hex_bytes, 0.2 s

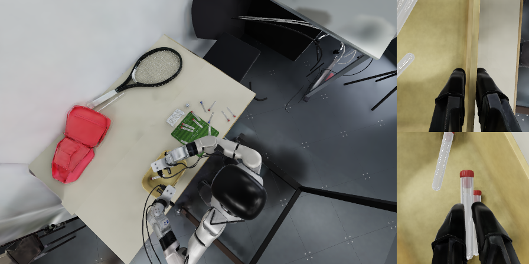R -184 829 8, -46 85 -27, -46 4 89, 10. L -140 830 -103, 24 83 50, 83 9 -54, 5. Camera 880, 0 97 24, 100 0 0

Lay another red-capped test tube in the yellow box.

7B58088737F27F97F9B81800800800800800800FFF
